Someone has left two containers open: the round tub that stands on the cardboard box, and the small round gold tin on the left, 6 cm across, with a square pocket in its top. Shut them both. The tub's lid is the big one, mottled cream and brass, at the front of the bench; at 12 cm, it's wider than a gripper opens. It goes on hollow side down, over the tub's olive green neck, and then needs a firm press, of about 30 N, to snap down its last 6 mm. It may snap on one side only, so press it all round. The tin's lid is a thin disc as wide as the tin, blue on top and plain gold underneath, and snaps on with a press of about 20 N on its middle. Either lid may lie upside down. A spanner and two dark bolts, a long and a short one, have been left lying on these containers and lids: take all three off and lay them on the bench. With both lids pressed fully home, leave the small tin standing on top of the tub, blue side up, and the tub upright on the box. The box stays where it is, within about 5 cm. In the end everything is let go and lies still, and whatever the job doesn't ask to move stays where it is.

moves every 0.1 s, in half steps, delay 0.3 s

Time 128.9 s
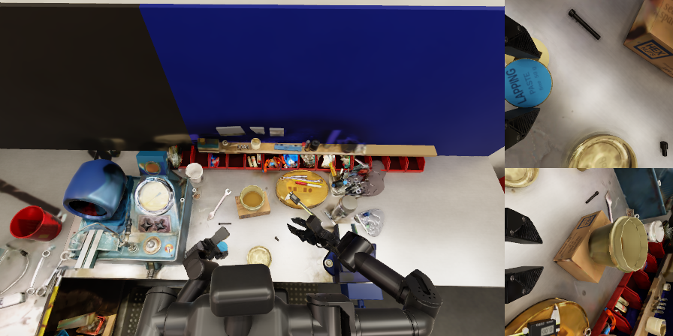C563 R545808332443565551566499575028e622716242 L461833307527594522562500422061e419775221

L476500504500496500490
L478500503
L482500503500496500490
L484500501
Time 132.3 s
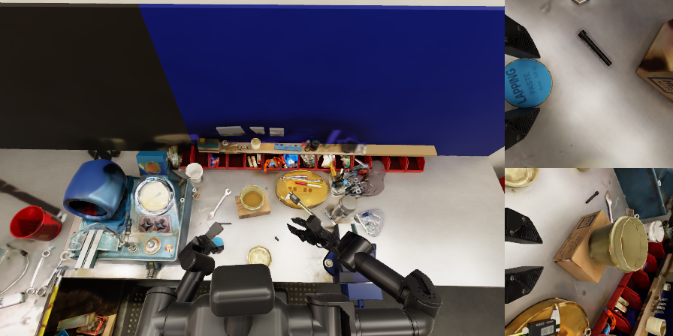C563 R545808332443565551566499575028e622716242 L455842314525594524569500428061e420775223

hold
hold
R495496492502502506507 L500498500500502500518
R489490487503502512507 L500498500500502500518
R480486465502504524505 L500476500500500500515
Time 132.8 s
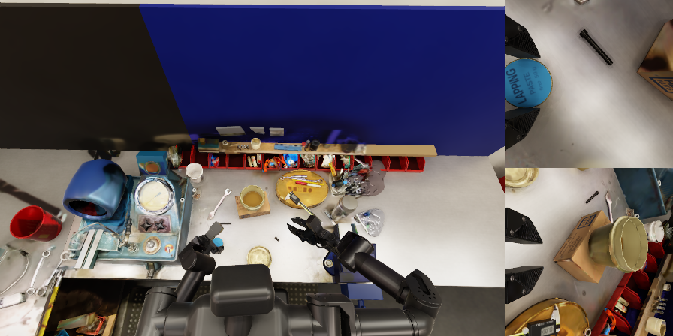C563 R545808332443565551566499575028e622716241 L455842314525594524569500428061e419775224

R473478456502508534500 L500454500500500500506
R472484446500508534500 L522454501504504500460
R470482444500508536500 L544462497504506498460
R475484452500506532500 L565488490502508494464
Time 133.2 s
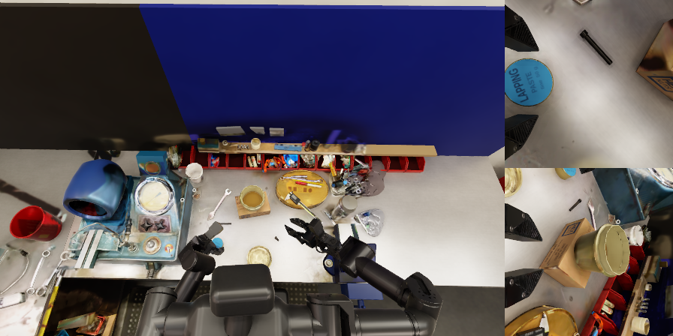C563 R541803329436554555568506573034e622715240 L454839313525594523569499428077e418775225

R477490457498504526500 L570506491504510494482e545508483
R480488465500506524500 L571518485504508494493e550506475
R480488463502506524500 L573510477502506494500
R477488461502506524500 L575496479500508494500
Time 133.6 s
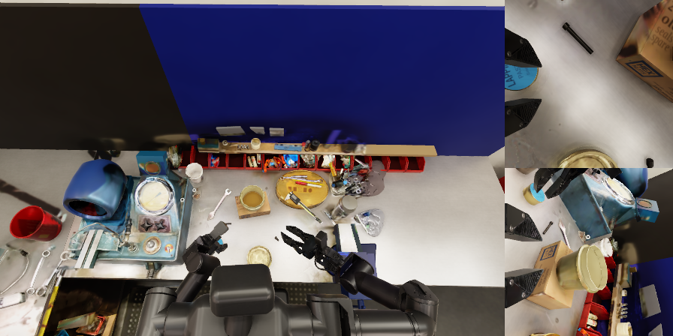C563 R535798320427536559568522570034e622718237 L463833313528593525566501425037e419776227

R478488463500504524500 L573490483502510494500
R478488465500504524500 L569486487504508496500
R482488471501504520500 L559488488504506496500
R484492475499504518500 L553488490502506496500
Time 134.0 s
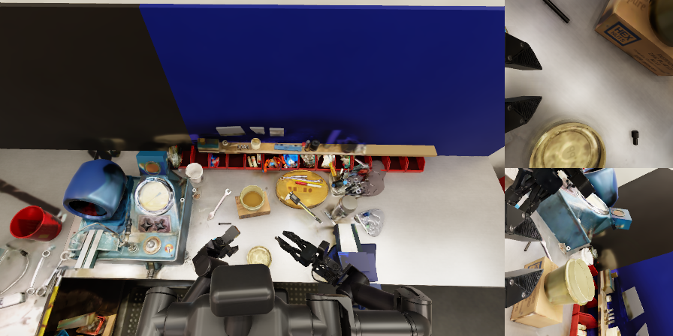C563 R530793314425521562566532568034e621723235 L478833310533591525562500421033e427777224

R489494481499504514500 L540492491500506496500
R491496483501502510500 L534494494
R493500488 L518498495
R495500492500500504500 L516498495502502498500
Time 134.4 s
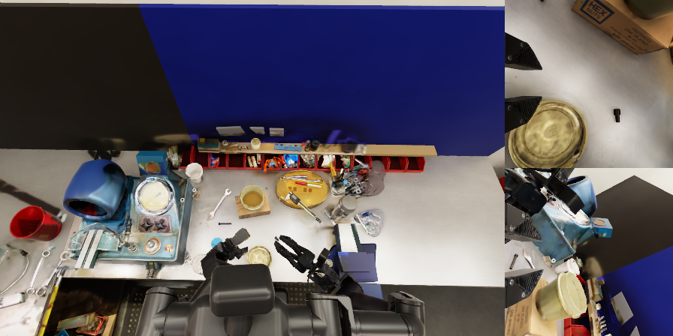C563 R527790309424509565562541567034e619728233 L489831309536589526558500419033e432777224

R495496492500502506500 L516498497
R495498490498502506500 L518498493e501500508
R495500490498500506500 L514498495500502500500e499502510
R495498492 L512496499
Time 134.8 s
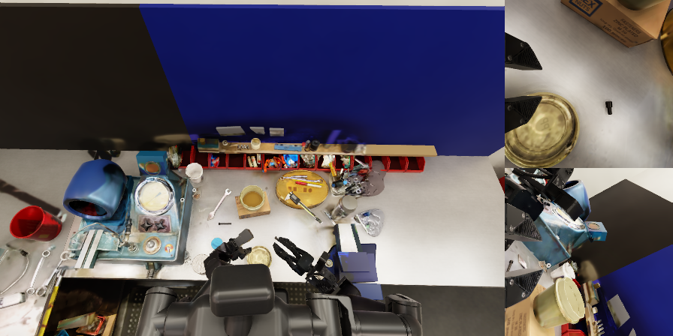C563 R526789307425505565561543567034e618731232 L493830308538589527557500418033e433777225

R496500494500502504500 L512498497
R496498494 L512498497500502498500
R495500492500502504500 L510500497
R500500496 L506500498
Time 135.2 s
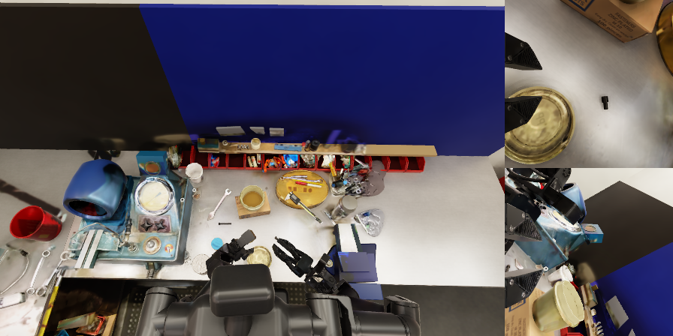C563 R525788305425503566560545566034e617732231 L496829307538589527556501417033e434777225

R500504496
hold
hold
hold
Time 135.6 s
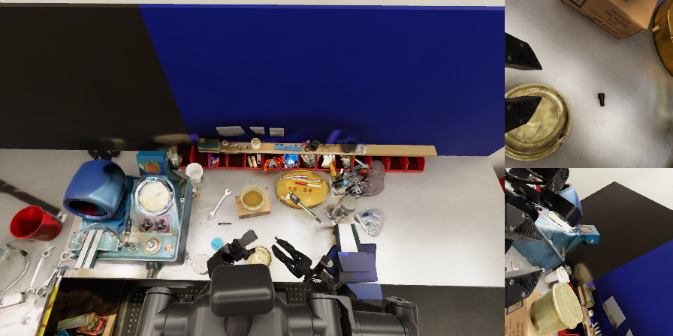C563 R524788305425501567559546566034e617733231 L498828307539588527556500417033e435777225

hold
L506524502
L511546507
L504536502
L500530500e494500504
L502532504e488502507
L496532506
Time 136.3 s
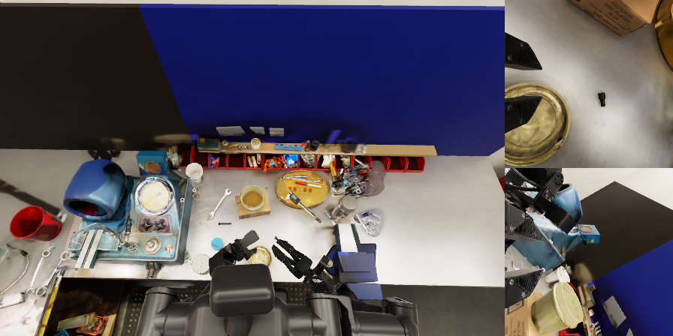C563 R524788304425501567559546566034e617734230 L499833308539588526555500417033e436777224

L496526504
L498522502
L498518500e483502513
L498514500e479502517
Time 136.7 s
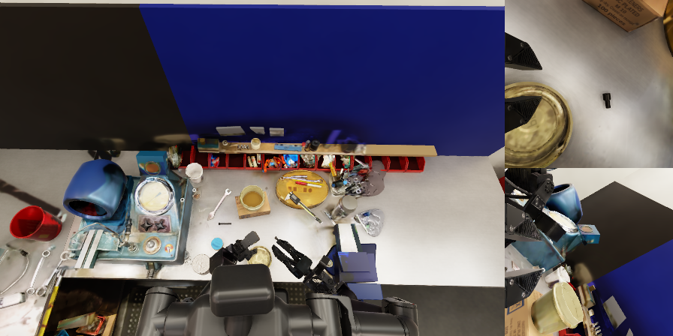C563 R524788304425501567559546566034e617734230 L500839308539588526555500417033e435777225

L494508506
L498508504
L498512502
L498512502e485500511
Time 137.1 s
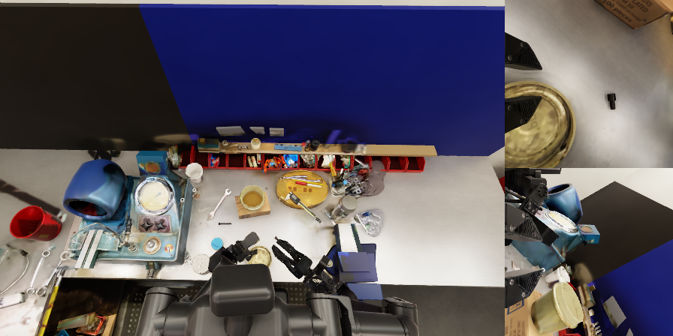C563 R524788304425501567559546566034e617734230 L500843308539588526556500417033e434777226

L498508500e481500513
L494502504502502502468
L498498504502502500468
L500498502500500500478
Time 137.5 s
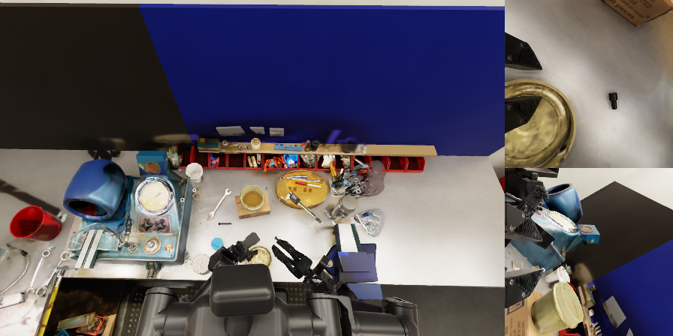C563 R524788304425501567559546566034e617734230 L500845308539588526556499417033e433777227

hold
hold
hold
hold
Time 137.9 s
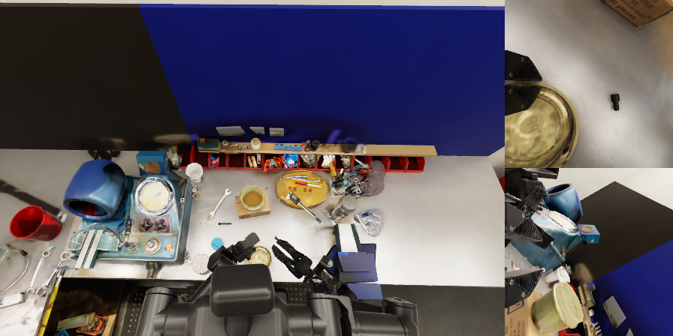C563 R524788304425501567559546566034e617734230 L500845308539588526555500417005e431777228

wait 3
L500474500
L500446502
L497432516511498489496
L492430527519496481496
L479446521519492479496
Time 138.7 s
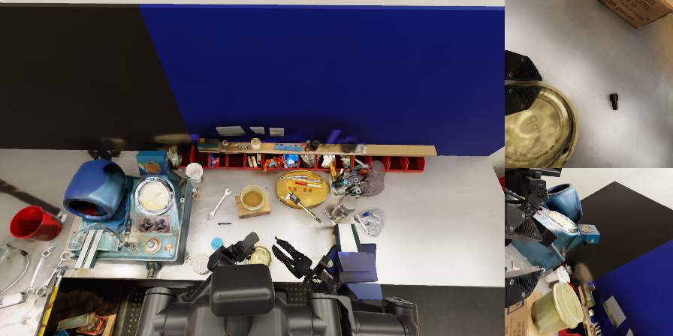C563 R524788304425501567559546566034e617734230 L500842308539589525556499417005e431777227

L480450523520490477496
L475454522518490475496e464482440
L475454522518490475496e461480451
L470454526522490476496
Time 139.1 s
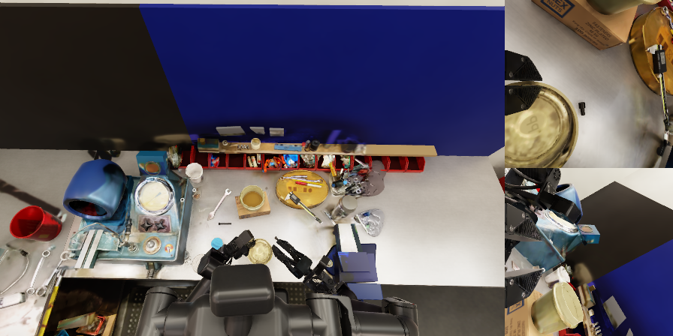C563 R524788304425501567559546566034e617734230 L500827314550577539558503419005e427776221

L474456524520492477496
L473460522518492477496
L474458526520490477496e472484476
L476458526518490477496e471486486
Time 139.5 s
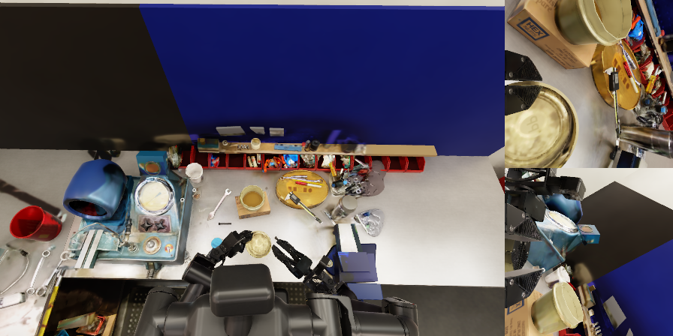C563 R524788304425501567559546566034e617734230 L497814321562558553563504423005e421772211

L476460526520492477496
R494500504 L478456528520492477496
R491500509 L478462528518490477496e488498503
R492498507 L485478517511494485496e479498509
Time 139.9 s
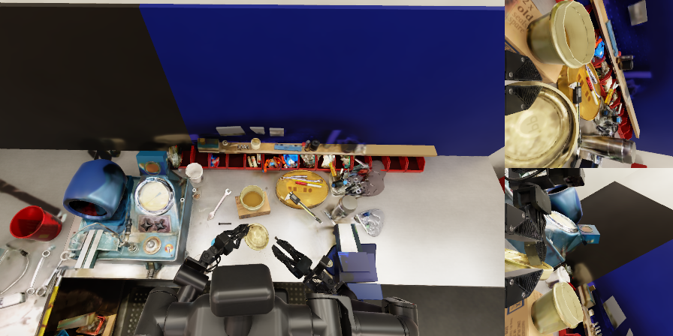C563 R524788304425501567559546566034e617734230 L494802327567535565568504427005e418770206

R489494513 L489488513509498491496
R483494517 L491472517513496485496
R483492519 L487474519511494485496
R489494515 L489486515507496491496e483502515
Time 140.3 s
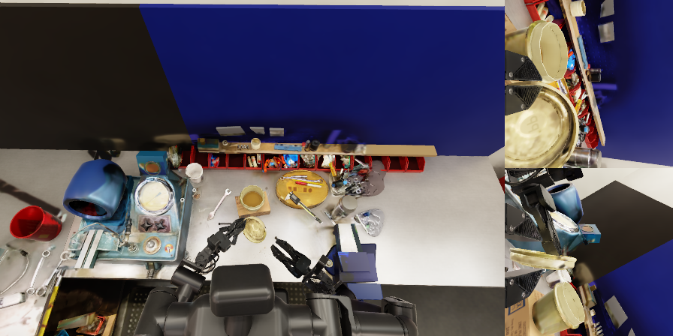C563 R523789305426501567559547565034e616735231 L490794331568517571572502431005e416769206

R487494515 L493490511506496494496e475500518
R485494517 L496494506504500496496
R485492517 L498494504504500496496
R489494515 L496494506
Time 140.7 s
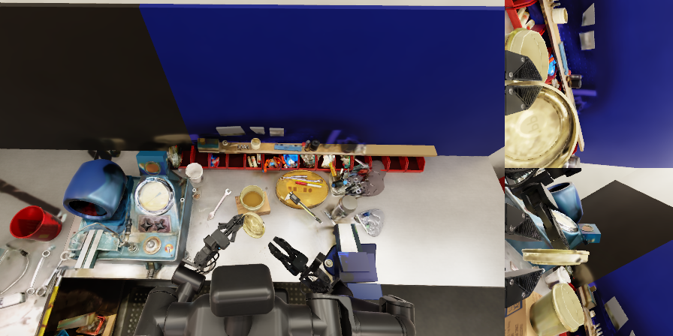C563 R520789307425501567559547565034e616736231 L489789334566505575575501433005e416770208

R489494511 L496496506502498496496
R493494509 L496496504
R493494509 Le481498509
R491496511 Le477496512
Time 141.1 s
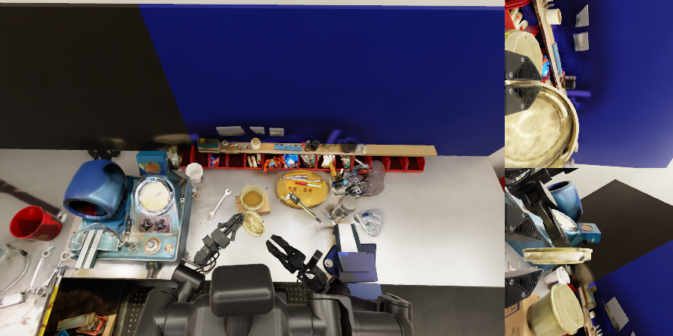C563 R518789310426501567559547565034e615738232 L488787335566501575575501434005e414770210

R491494513 L500504498
R495494510 L500504498
R498494506 L498504500
R498496504 L498504500
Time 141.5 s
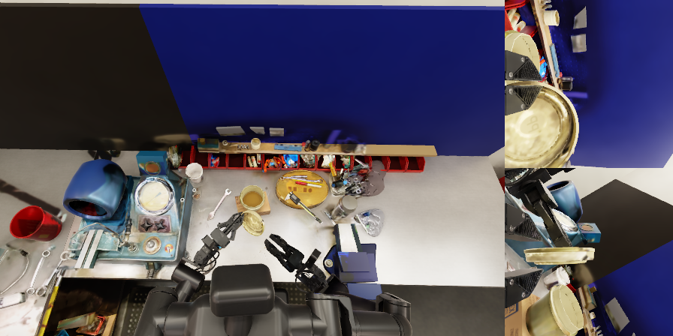C563 R516789311425501567559547565034e614739232 L488787335566500575575500434005e412770211

R498496504
R500496504
R500496504
R500496502
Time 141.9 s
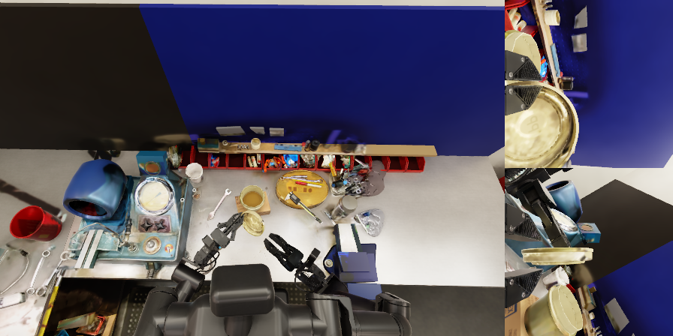C563 R516789311425501567559547566034e614739233 L488787335566500575575500434005e412770211

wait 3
R496498504
R493498509
R487496513
R485496513
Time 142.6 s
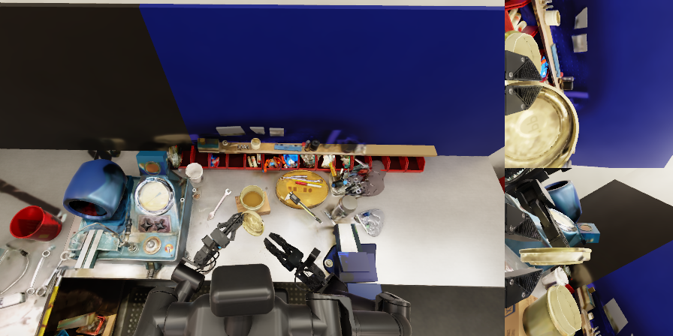C563 R516788312425501567559546566034e614739233 L488787335566500575575500434005e412770211

R487494513
R489496511
R493496509
R493496509
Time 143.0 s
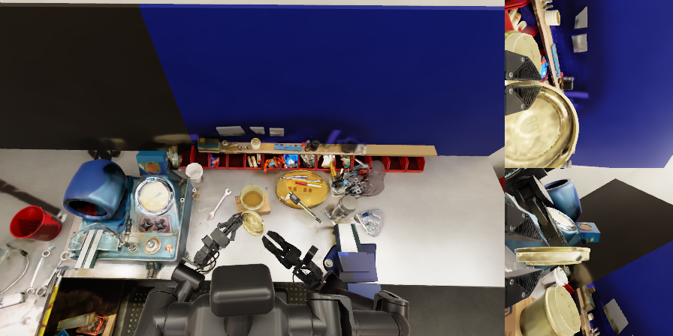C563 R514788314425501567559546566034e613740234 L488787335566500575575500434005e412770211

R491498511
R493498509
R496498504500500500466
R498500500500500500466
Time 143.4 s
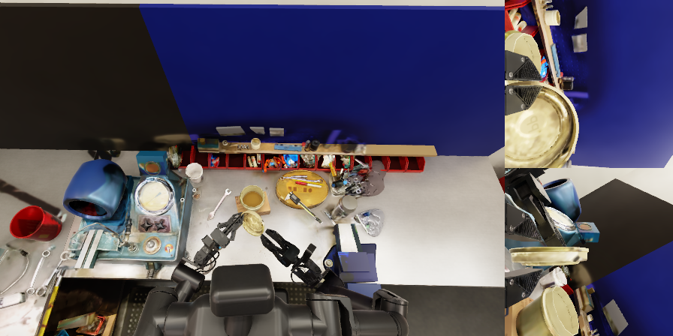C563 R512788316425501567559546566034e613741234 L488787335566500575575500434005e412770211

R500498500500500500477
R500498500500500500480
R498500500500500500480
R498500500500500500480
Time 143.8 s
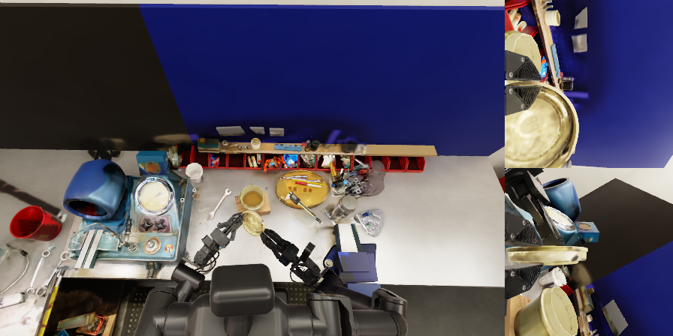C563 R511787317425501567559546566021e612742235 L488787335566500575575500434005e412770211

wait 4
L500500500500500500524
L500500500500500500524
L500500500500500500519
L500500500500500500507
hold
hold
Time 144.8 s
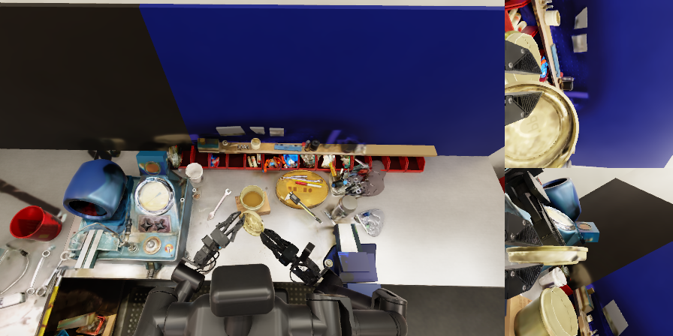C563 R511787317425501567559546566021e612742235 L488787335566500575575500434023e412770211

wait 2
L483494481
L467488462
R502500500515500487490 L458490465493502509532
R502500500530500474490 L456492475483504517532
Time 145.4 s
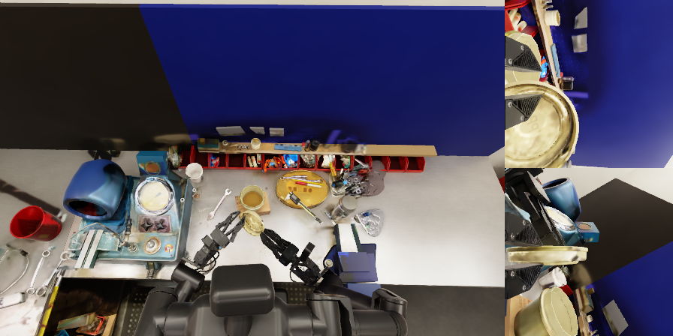C563 R511787317425501567559546566021e612742235 L488787335566500575575500434027e411769210

R504502504549502455490 L460486495481506521524
R504502506566502441490 L466488506478508526509
R509504509570502439490 L467486512478508528500
R509504509568502439490 L469476516482508525500
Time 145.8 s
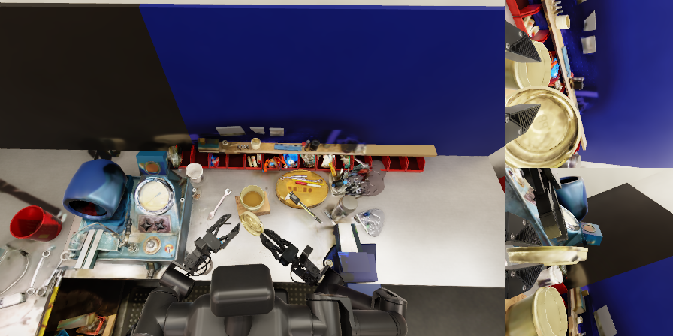C563 R510787316425501566564525572021e613741235 L480786330567511573574500433054e402764206

R507500508568502439490 L469478518480506525500
R505494508570500439490 L467476522480508527500
R502494506555500452490 L468472526484508527500
R502494506540500467490e505492490 L468470528484506525500e492508613
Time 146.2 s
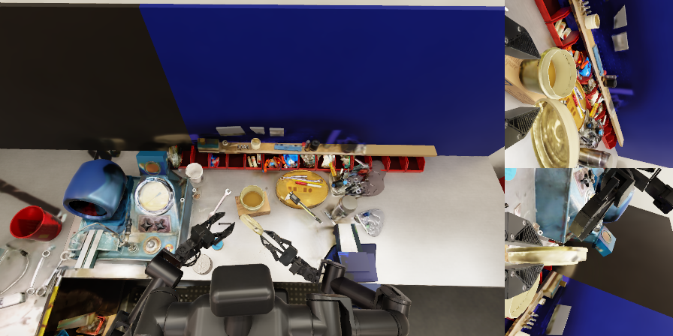C563 R511788316426500567560457567021e614739236 L473786330566538564570499429060e392761214

R500490506525500480490e503496490 L476472526489506519500e499506598
R503486510513502489490 L484470527495504514500
R501472518517500485490 L493484515496502506500
R502462528525500478490 L501486512
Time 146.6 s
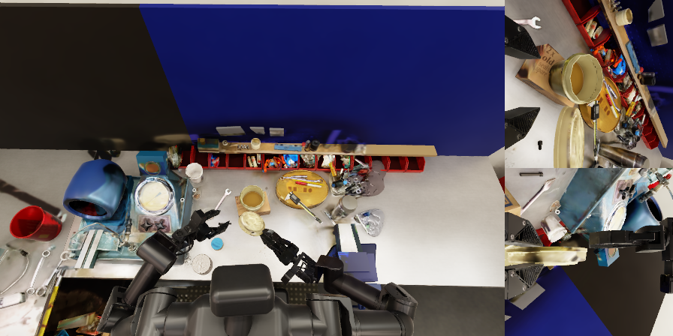C563 R511787317425499566539419543021e616736236 L467785333560561552566499425060e388761232

R501464542526500476490 L500498504
R499474548524498476490 Le486488503
R500492560521494481490 Le484486503
R501506570519492483490 L494502502
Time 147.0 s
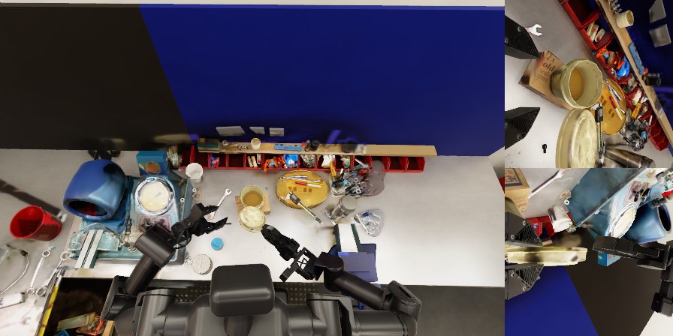C563 R511782321425500566527409531021e617733237 L466782335558564550565500424060e388761241

R504508554511496487490
R503510552509496489490
R500522560511492485490
R502522564509494487490
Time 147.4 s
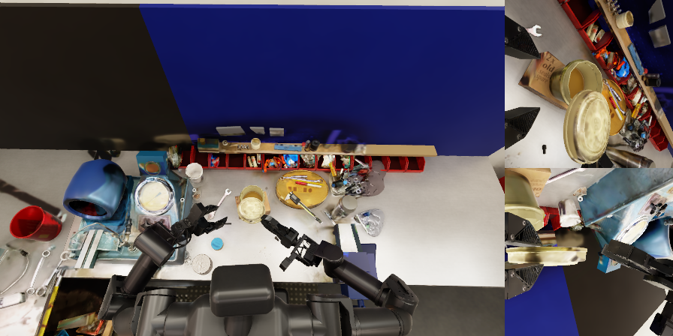C563 R511781332422502563512403519021e615736242 L465782335558564550565500424060e387760241

R502516556507494489490 Le484486503
R499518548507494489490 Le482484503
R501516544507496489490 L496500500
R500514536505496492490
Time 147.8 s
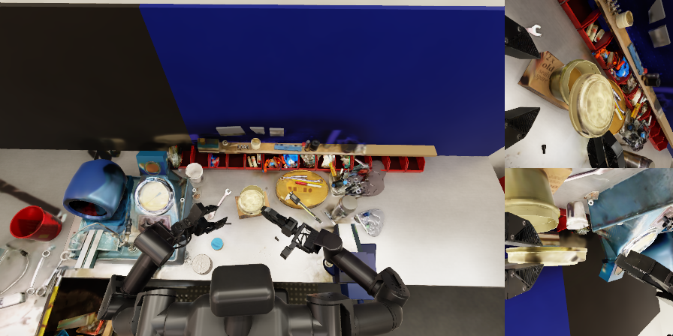C563 R510785343419506559503401513021e611741248 L466782335559564550565500424060e387760241

R500510528504496494490
R501506516
R501506512502500498490
R499510512502498498490 Le484486503
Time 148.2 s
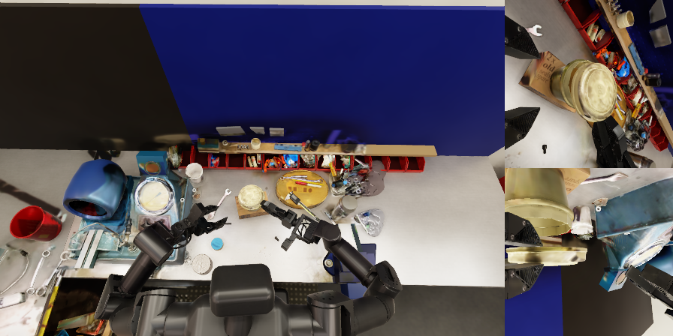C563 R510788351417509556495400509021e608744254 L466782335558564550565500424060e385758242

R499508512502498498490 Le484484503
R501506512 L496504500
R499506510502498498490
R499508510502498496490
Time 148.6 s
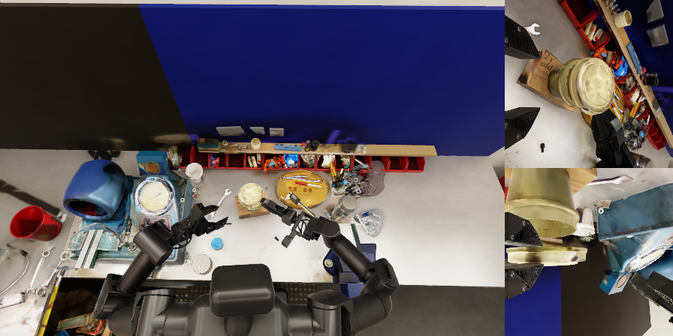C563 R510789353417510555493400507021e606745256 L466782335559564550565500424060e384757242

R501506512
R500504506
R500504500
R498504498 Le492490503
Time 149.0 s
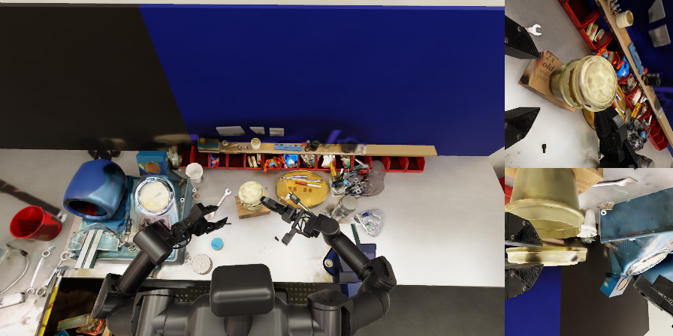C563 R510790356417510554491401506021e605745258 L466782335558564550565500424060e383756242

R500504498 Le492492503
R500504498
R500504498
hold
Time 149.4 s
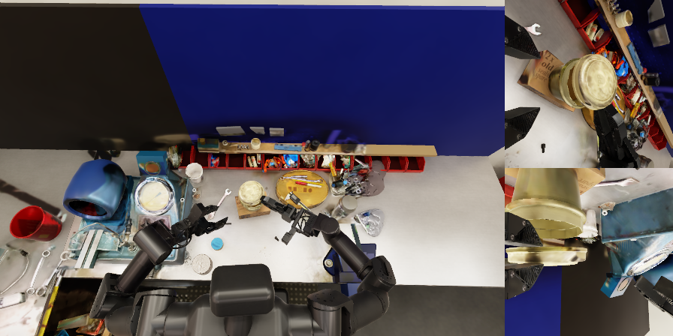C563 R510790356417511554491401506021e605745259 L466782335559564550565500424060e382756242

hold
hold
hold
hold
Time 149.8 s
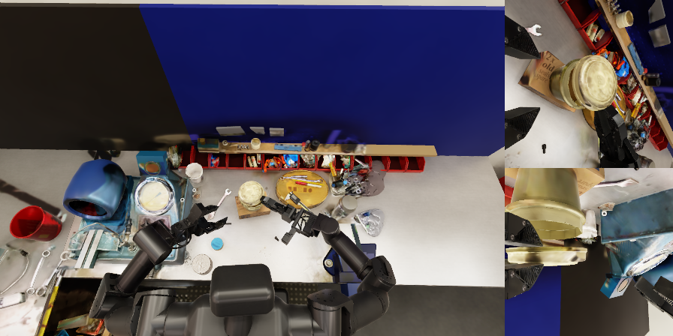C563 R510790356417511554491401506021e604745259 L466782335558564550565500424060e382755242

R500506500
R500510502
R502520502
R502526502
R502524502
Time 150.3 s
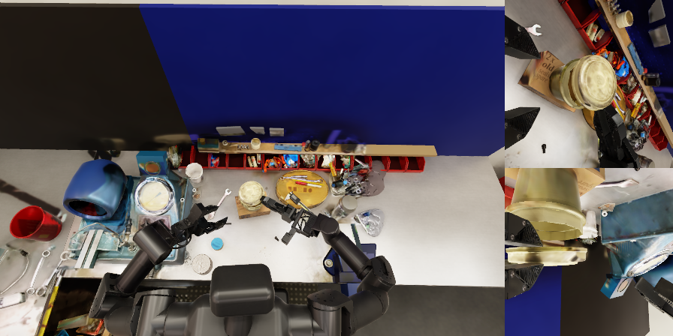C563 R510791356417511554491401506021e604746259 L466782335558564550565500424060e382755242

R502518500
R504508500
R504504498
R504504498502498502490
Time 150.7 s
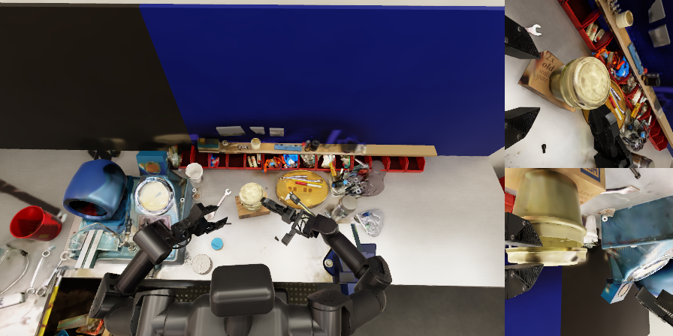C563 R511796356417511554491401506021e602747260 L466782335558564550565500424060e382755242

R504508498504500504490
R502510500504500506490
R502512498502500506490
R502514500502500506490
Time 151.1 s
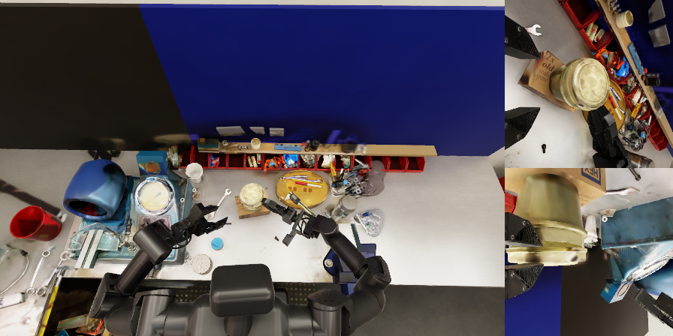C563 R512797356416509554492400504021e602748260 L466782335558564550565500424060e382755242

R500512500504500506490
R500510500
R500506500500500504490
hold
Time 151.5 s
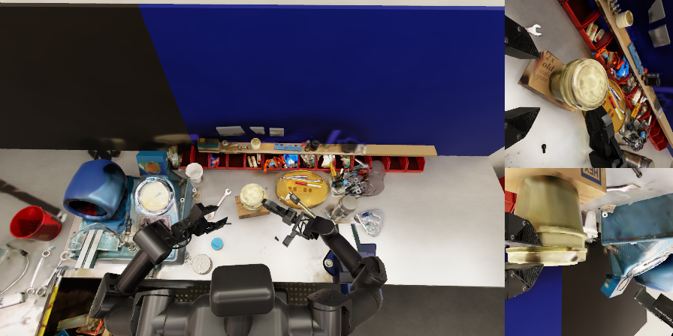C563 R512799356416503554497400501021e600750261 L466782335558564550565500424060e382755242

hold
hold
hold
R498498500500500500514 L511506515496500504460
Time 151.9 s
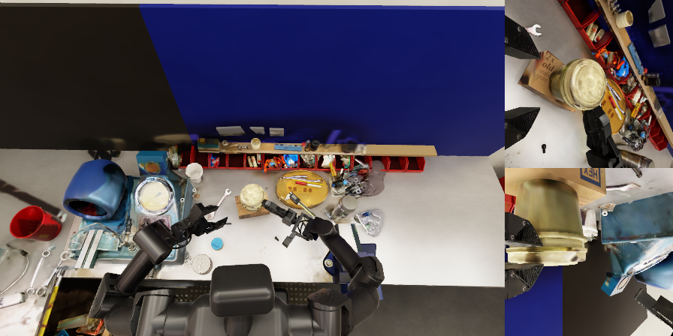C563 R512801356416501555499400501021e598751261 L466782335558564550565500424060e382755243

R500498500500500500506 L524510530495500508460
L541502547493502511460
L552500557491504513468
L556494564493504513480e564490624
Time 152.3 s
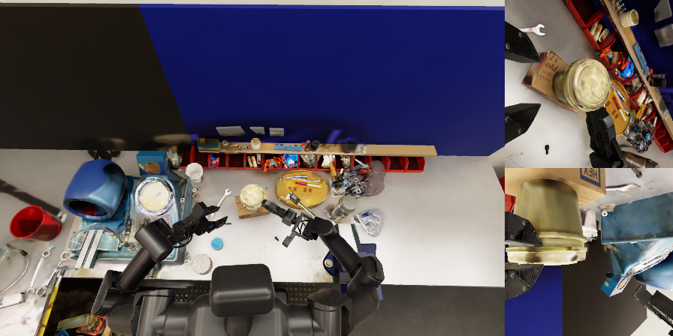C563 R512800356416501554499400501024e598751261 L466784336556567548565500424041e384756247

L541490545497502508492e536482582
R510498493 L535496546495502508500
R521498487 L542508551491502513500
R527502484 L554504557491502513500
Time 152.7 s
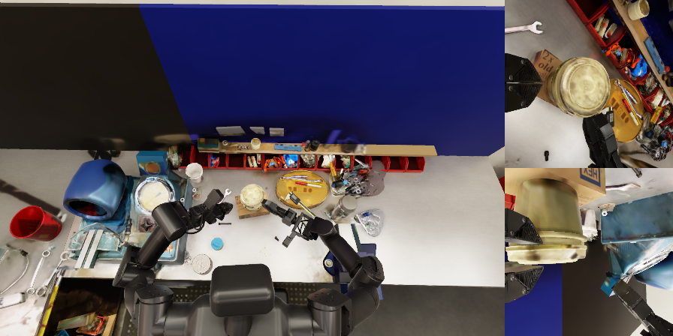C563 R512800356416501554499400501027e599751261 L475787346550576542564500423000e396757268

R517502489 L535498544495502510500
R524500474498500498533 L535500544493502511500
R535498456498502496533 L541508549489502513500
R545502449498502494524 L550504559491502515500
